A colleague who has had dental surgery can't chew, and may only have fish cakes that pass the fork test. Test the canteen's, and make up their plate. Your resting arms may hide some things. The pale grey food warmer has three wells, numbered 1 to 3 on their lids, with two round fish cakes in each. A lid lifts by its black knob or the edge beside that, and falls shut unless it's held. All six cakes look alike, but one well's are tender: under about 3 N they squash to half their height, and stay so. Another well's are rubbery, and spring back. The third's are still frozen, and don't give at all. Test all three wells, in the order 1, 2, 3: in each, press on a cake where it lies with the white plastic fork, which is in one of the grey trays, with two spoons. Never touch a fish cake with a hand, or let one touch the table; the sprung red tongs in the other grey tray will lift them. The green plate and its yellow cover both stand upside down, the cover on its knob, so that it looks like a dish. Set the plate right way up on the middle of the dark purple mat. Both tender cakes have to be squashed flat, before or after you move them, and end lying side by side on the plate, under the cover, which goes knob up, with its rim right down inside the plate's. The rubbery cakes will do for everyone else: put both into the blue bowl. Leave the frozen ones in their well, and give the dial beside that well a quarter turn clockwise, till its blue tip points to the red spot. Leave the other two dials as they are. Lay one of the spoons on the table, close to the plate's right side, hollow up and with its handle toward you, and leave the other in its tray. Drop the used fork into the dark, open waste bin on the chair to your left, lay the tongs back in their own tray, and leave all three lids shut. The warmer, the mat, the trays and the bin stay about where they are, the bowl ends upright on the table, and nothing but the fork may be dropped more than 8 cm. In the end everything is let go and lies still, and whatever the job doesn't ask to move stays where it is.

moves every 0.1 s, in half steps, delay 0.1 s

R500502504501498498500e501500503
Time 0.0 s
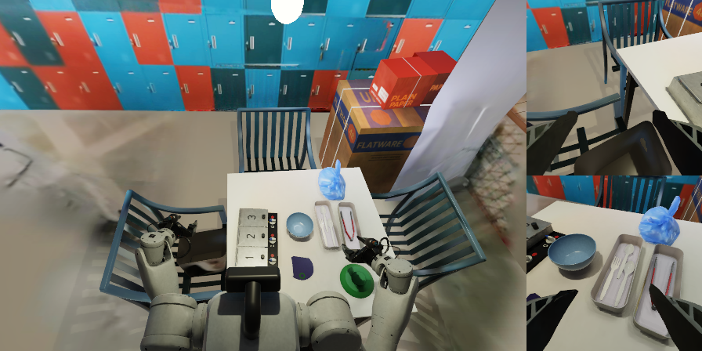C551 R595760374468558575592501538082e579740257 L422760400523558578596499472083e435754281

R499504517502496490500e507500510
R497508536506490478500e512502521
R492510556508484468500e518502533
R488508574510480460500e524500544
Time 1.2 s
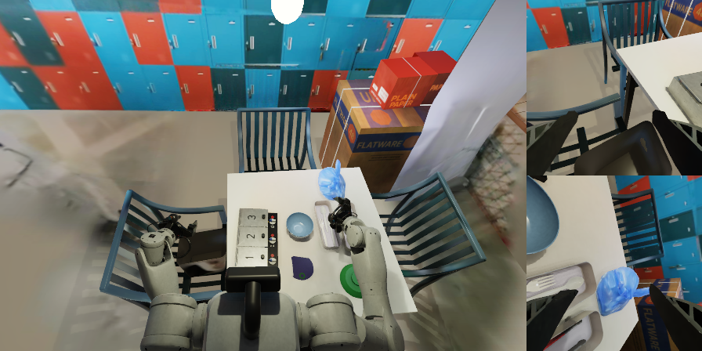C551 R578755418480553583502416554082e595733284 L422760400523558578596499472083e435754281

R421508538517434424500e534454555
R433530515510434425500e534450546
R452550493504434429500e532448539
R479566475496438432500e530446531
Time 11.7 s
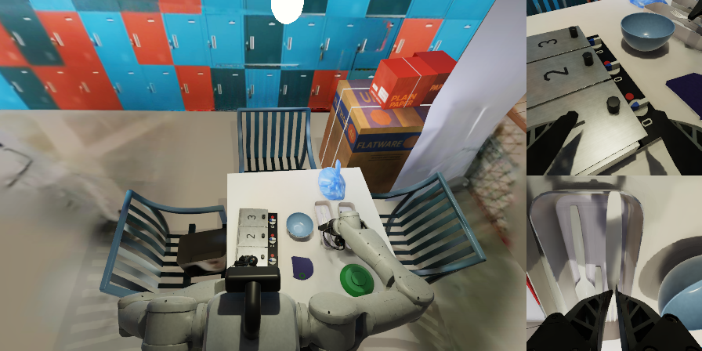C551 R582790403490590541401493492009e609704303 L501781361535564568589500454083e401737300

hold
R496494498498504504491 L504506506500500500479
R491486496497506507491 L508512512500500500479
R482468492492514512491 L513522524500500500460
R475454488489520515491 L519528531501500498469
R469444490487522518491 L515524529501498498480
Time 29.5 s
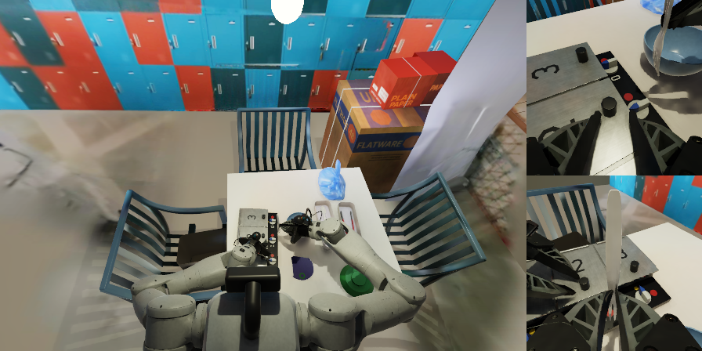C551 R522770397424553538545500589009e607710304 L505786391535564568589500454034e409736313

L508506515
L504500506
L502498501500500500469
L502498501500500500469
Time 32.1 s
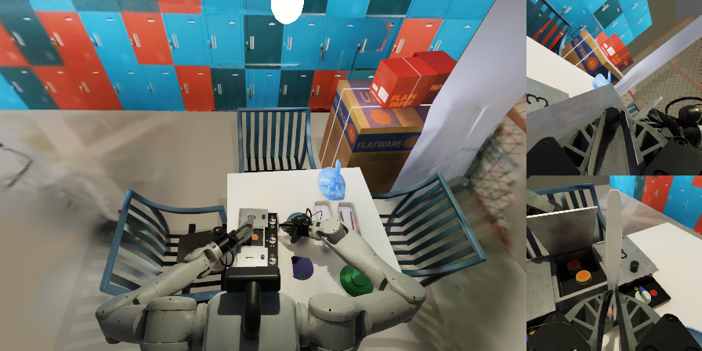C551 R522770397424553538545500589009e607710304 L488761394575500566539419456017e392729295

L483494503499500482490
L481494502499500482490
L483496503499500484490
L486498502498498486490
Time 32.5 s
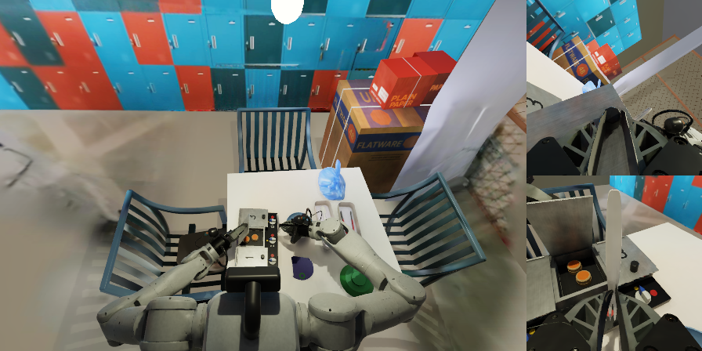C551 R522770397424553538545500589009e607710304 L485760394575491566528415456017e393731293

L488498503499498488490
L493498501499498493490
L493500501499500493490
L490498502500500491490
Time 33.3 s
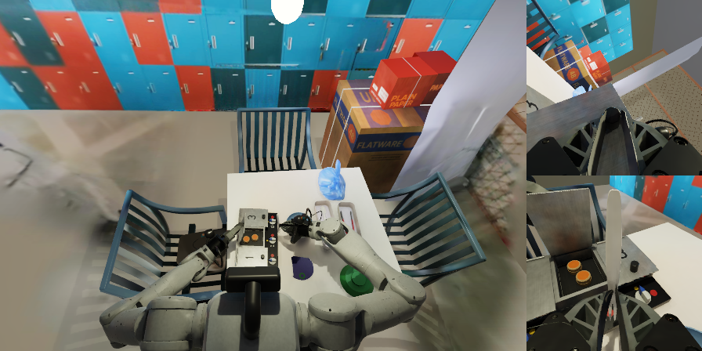C551 R522770397424553538545500589009e607710304 L481759394573483566519412457017e394732293

hold
hold
R487500499
R476500495501500503492
R450498490505498509492
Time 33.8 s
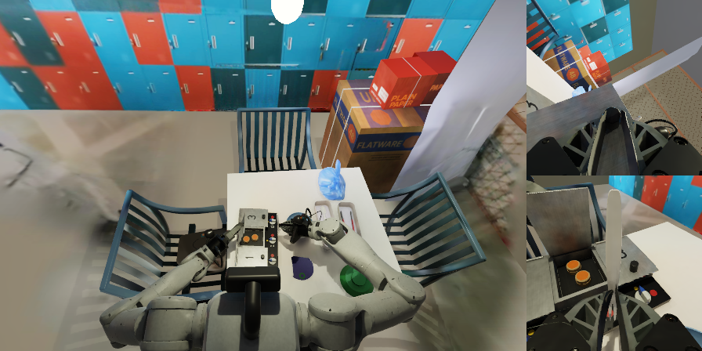C551 R520770397424552539545499589009e606711305 L481759394573483566519412456017e394732293

R432502486505498513492
R443504485502498510492
R445502485503500508492
R438500487506500511492
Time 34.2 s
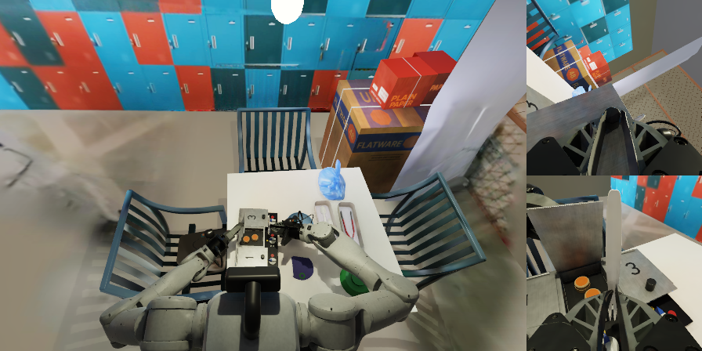C551 R509770396421546541546499589009e603715306 L481759394573483566519412457017e394732293

R428502480505498513492
R460504486502498505492
R469510490500498504492
R471518495502500505492
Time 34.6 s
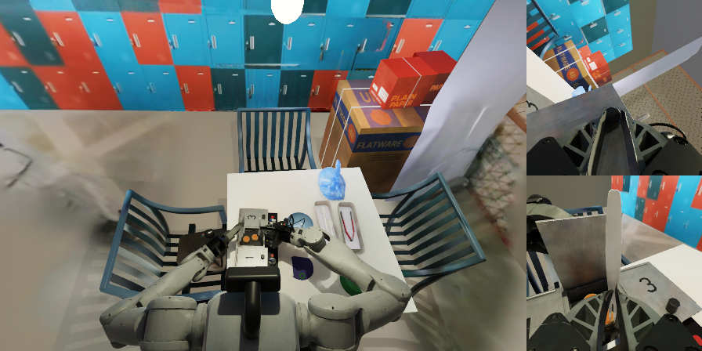C551 R500770394418540541545500589009e601719307 L481759394573483566519412457017e394732293

R468522494
R480518495
R490516498
R498520499
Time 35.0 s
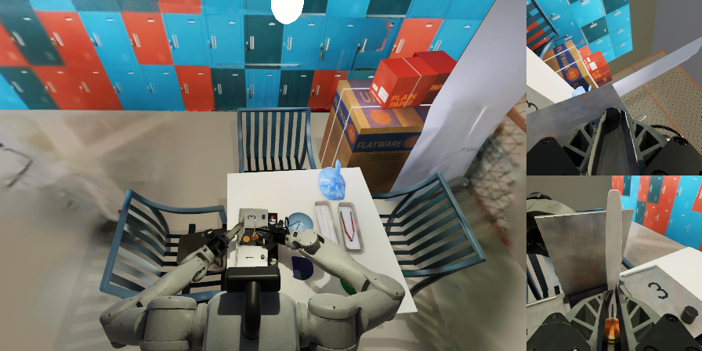C551 R495774393417538542545500589009e598722308 L481759394573483566519412457017e394732293

R498520499
R498516499
R497512497
R499512497
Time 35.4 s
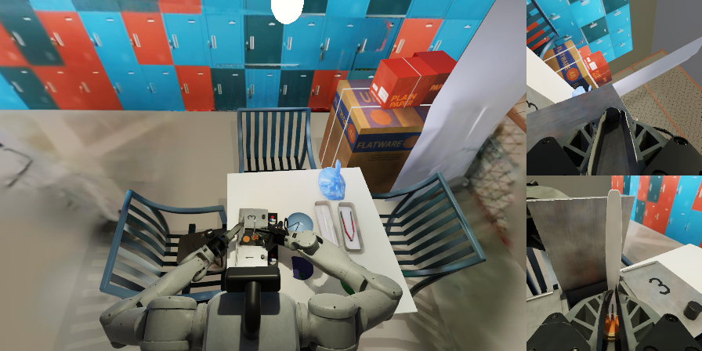C551 R494776393418538542545500589009e597724308 L481759394573483566519412457017e394732293

R499514497
R499514497
R500514496
R502510496
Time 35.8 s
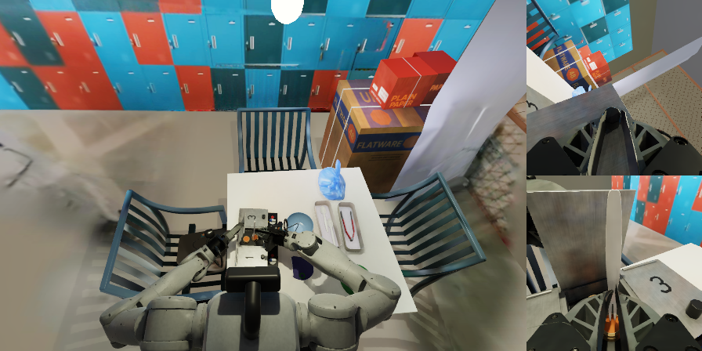C551 R494778394417538542545500589009e596724309 L481759394573483566519412457017e394732293

R502506496
R500506496
R500506496
R500506496
R500506496
R500506496
R502506496
R501504498
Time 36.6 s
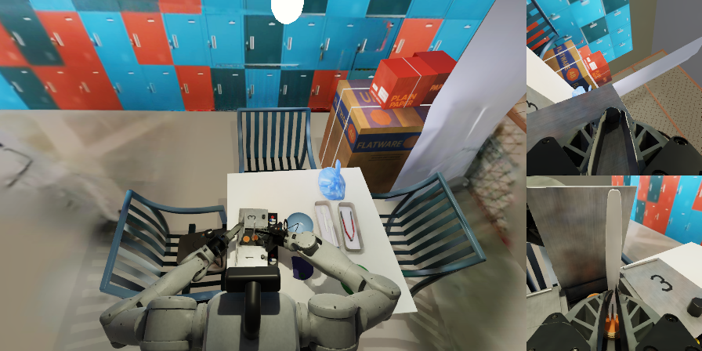C551 R494778393417538542545500589009e596724309 L481759394573483566519412457017e394732293

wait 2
R501506498
R501510498
R500510500
R500506500
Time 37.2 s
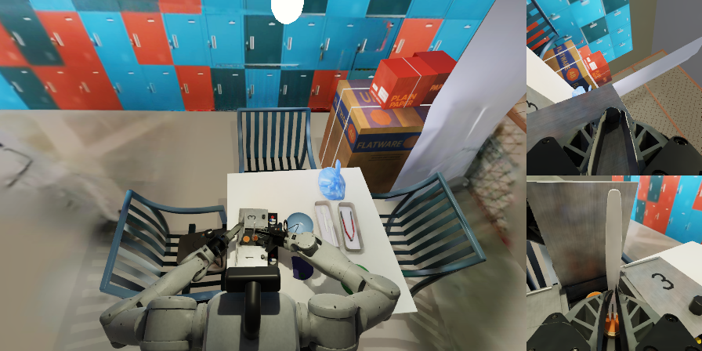C551 R494779393417538542545500589009e596725309 L481759394573483566519412457017e394732293

R503506499
R503506499
R503506499
R503506499
R503506499
R503506499
R503506499
R503506499
R503506499
R503506499
R503506499
R503506499
R503496499
R503484497
R504476500
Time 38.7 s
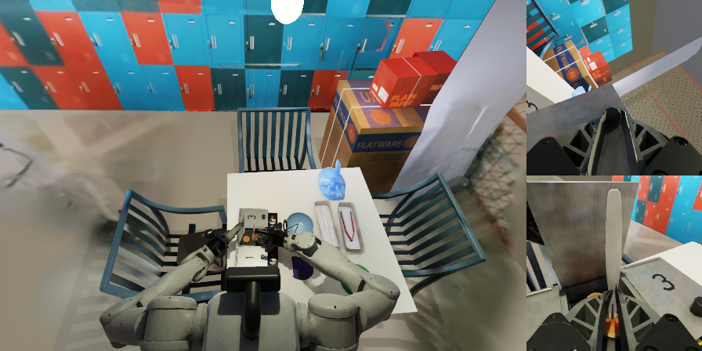C551 R494779393418539541545500589009e596724309 L481759394573483566519412457017e394732293

R502466505
R499472506
R498482504
R500490504
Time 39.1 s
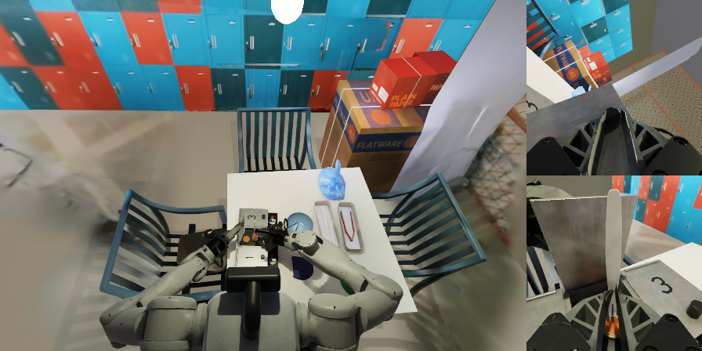C551 R494776393418539541545500589009e597723308 L481759394573483566519412457017e394732293

R500490504
R500490504
R500490504
R500490504
R500490504
R499494502
R499496502
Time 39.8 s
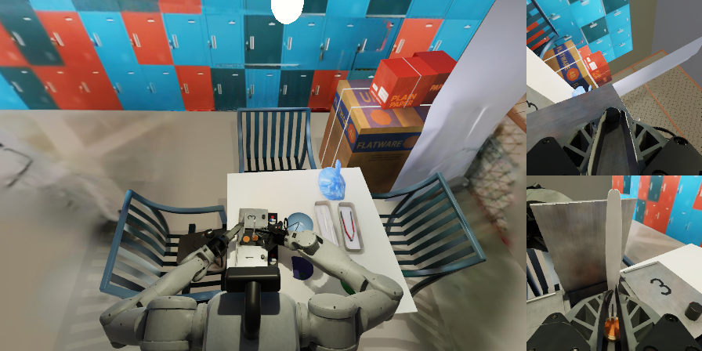C551 R494775393418539541545500589009e597723308 L481759394573483566519412457017e394732293

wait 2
R490498498
R478498494
R463500489
R460504486
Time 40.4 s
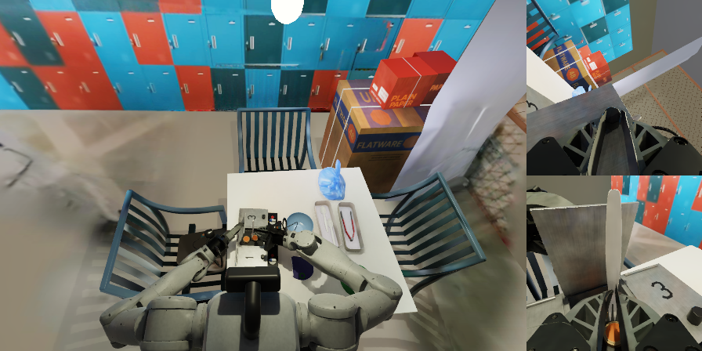C551 R492775393418538542546500589009e597724309 L481759394573483566519412457017e394732293

R465504486
R473506487
R484510492
R492516494
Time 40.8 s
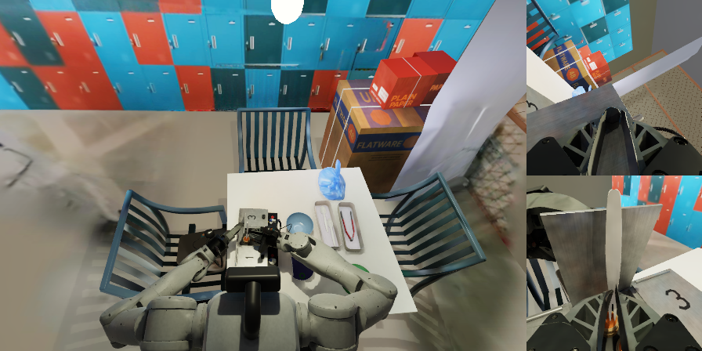C551 R486775391417538542545500589009e594726310 L481759394573483566519412457017e394732293

R496518498
R496514498
R499512497
R500516496
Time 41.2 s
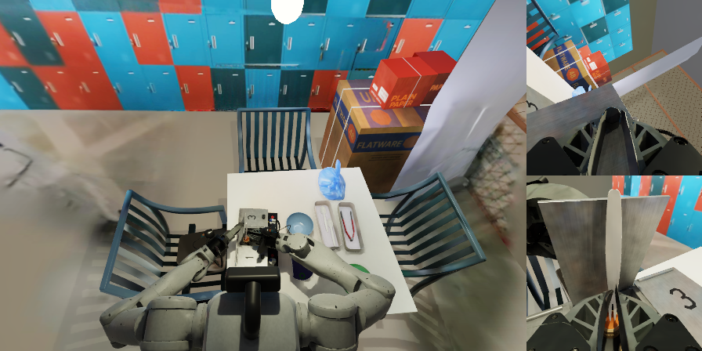C551 R485777391417537542545500589009e593727310 L481759394573483566519412457017e394732293

R500518496
R500518496
R502514496
R502512496
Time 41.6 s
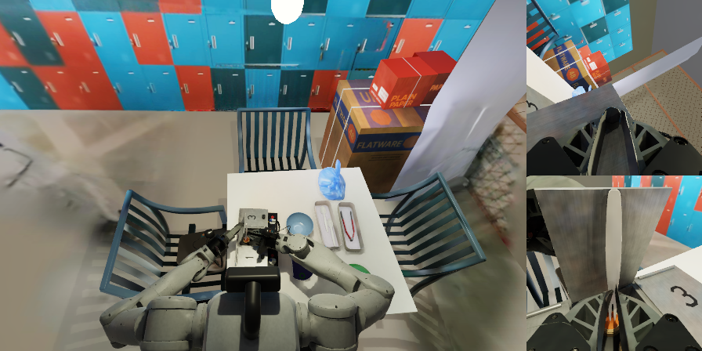C551 R485779391417537542545500589009e593727310 L481759394573483566519412457017e394732293

R500510496
R499510497
R499508497
R500508496
R500506496
R500506496
R500506496
R500506496
R500506496
R500506496
R501506498
R501506498
R501506498
R502490496
R503476497
R528460502
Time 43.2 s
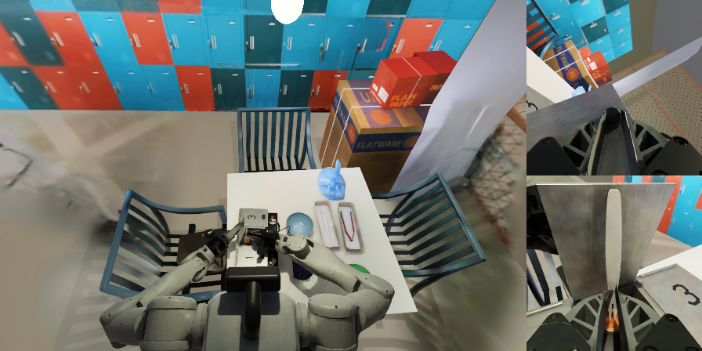C551 R486779390418539541545501589009e594726309 L481759394573483566519412457017e394732293

R549448508502500501492
R559450512501502498492
R559464514500500496492 L504502502500498504490
R566476520499500493492 L508502502500498509490
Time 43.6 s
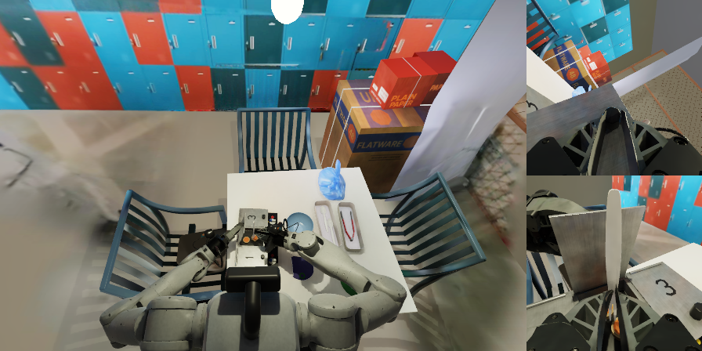C551 R496772390418541540544501590009e600720307 L482759394573483566520412456017e394732293

R574484526498502490492 L511502501499498511490
R550488521501502494492 L506502501498500508490
R548488525500502496492 L513504501500500513490
R559490525498500495492 L520508500501500522490
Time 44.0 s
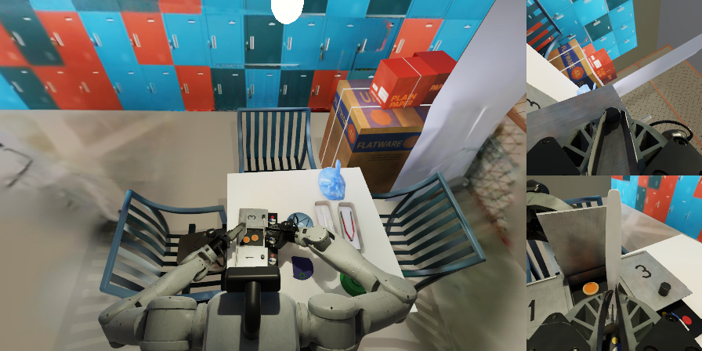C551 R507772392421547539544501590009e604715305 L484760394574488566525413457017e394731293

R575490537498502490492 L524508500502500525490
R549490527501502494492 L515506500501500516490
R532488546502502496492 L515506500501500518490
R526490563 L520510500500500524490
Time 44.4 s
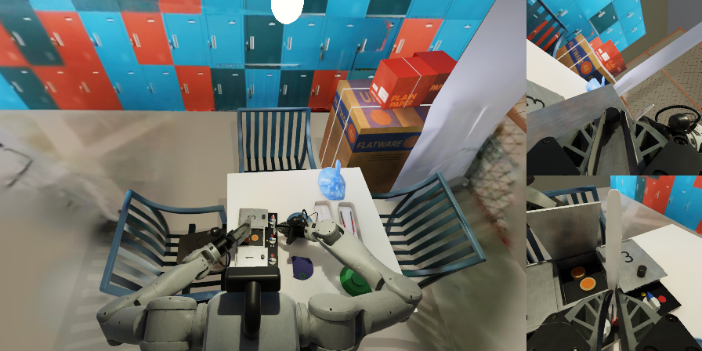C551 R518772397423552537544501590009e604713307 L489762394575500566539419456017e392730294

R529488580502502496492 L522510501502500525490
R519488555 L513506501501500516490
R507486556 L513508500501500518490
R502490567 L520512500500500524490
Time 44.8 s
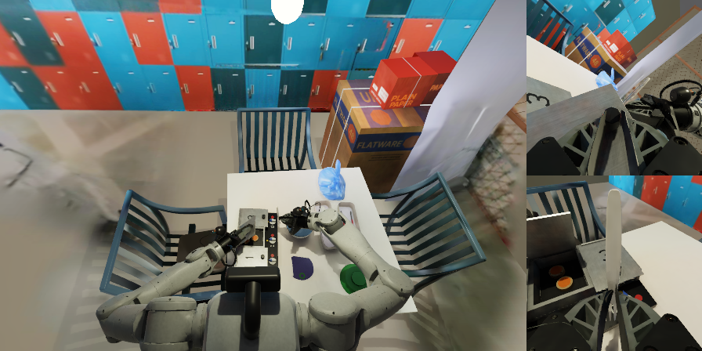C551 R522772408425554537545501589009e601714312 L492763394574509566549425456017e392729296

R501488580 L520514500502500525490
R503488565 L524520500503500532490
R502488552 L529526500502500538490
R501490531 L529528500501500540490
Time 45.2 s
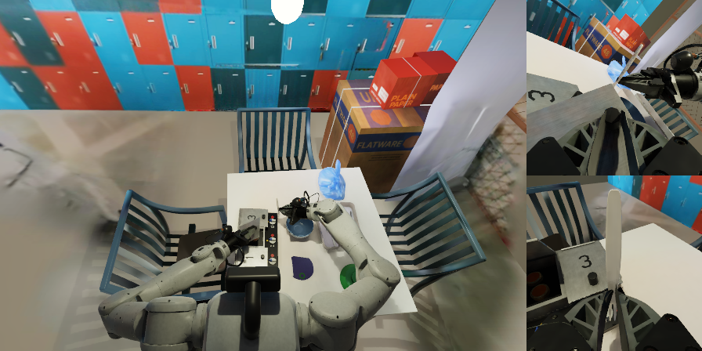C551 R523772421425554537545501589009e595716321 L497768393570527567566440455017e394729300

R498490514 L527530499502500538490
R497490505 L524532500502500538490
R497490505 L522534499502500538490
R497490505 L520536500501500540490
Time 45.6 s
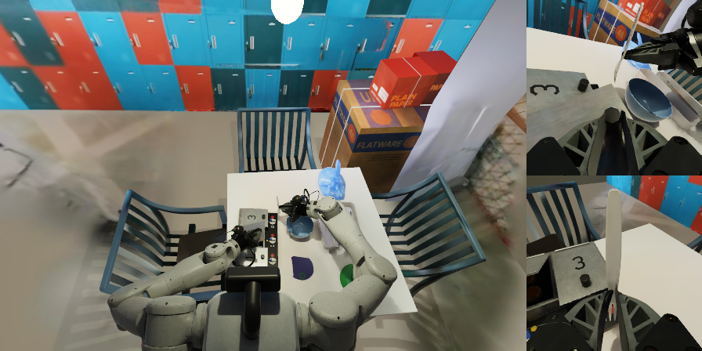C551 R523772422425554538545501589009e593716322 L502775393559544567580461455017e398732306

R497490505 L518538499501500540490
R497490505 L515540500503500541490
R497490505 L513540500503500541490
R498492504 L509532500501500531490
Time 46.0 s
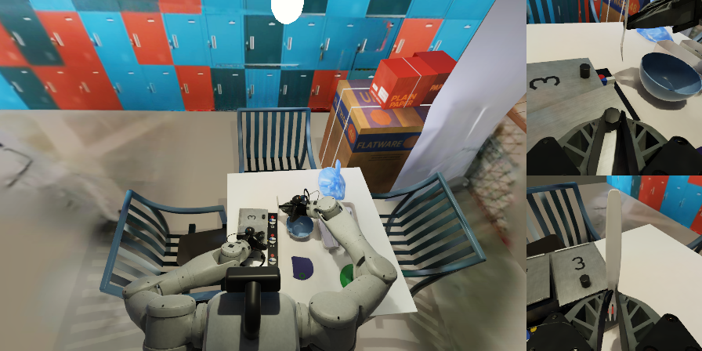C551 R523771422425554538545500589009e593716322 L505783393544559568588487455017e405735311

R498494504 L504522500501500521490
R499496502 L503510499502502510519
R499496502 L503504499501502503519
L500500500499500502516
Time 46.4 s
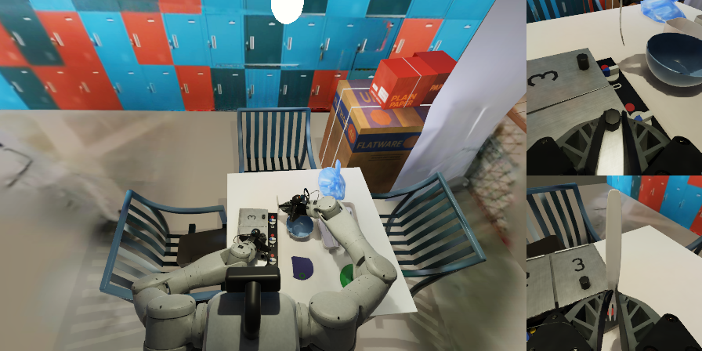C551 R523771422425554538545500589009e593716323 L506785393539562568589495454033e409736314

hold
hold
hold
hold
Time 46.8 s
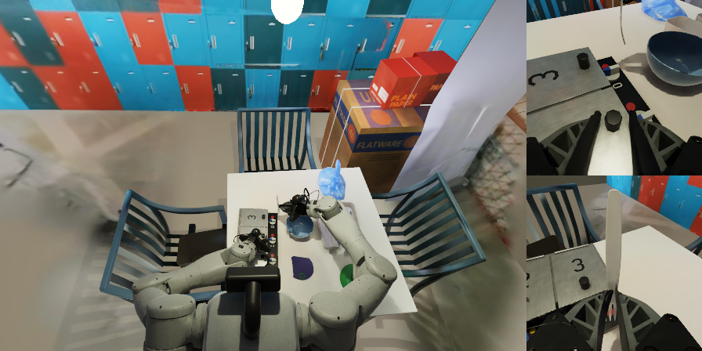C551 R523771422425553538545500589009e593716323 L506786393538563568589495455035e409736314

L503488499501500503500
L502478501
L503472528500502504500
L499474555500502509500
L499484574
